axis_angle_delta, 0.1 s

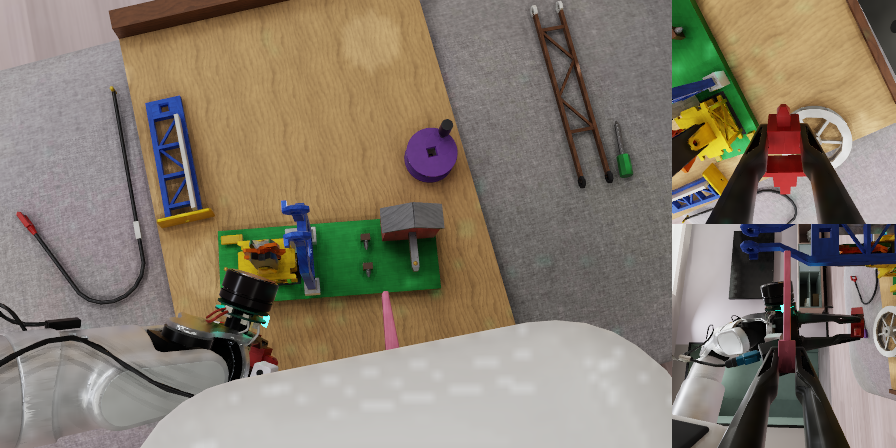R 146 -31 192, 60 80 0, 0 0 -100, 9. L 190 88 106, 4 -23 -97, -86 49 -15, 20. Camera 163 17 781, 19 -4 -98, -20 -98 0

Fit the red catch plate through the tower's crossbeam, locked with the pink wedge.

right position: 0.6 1.0 -0.9; rotation: -0.18 0.98 0.05 0.1; gripper: 0.0
left position: 0.1 0.1 0.2; rotation: -0.40 -0.15 -0.90 2.7; gripper: 0.0
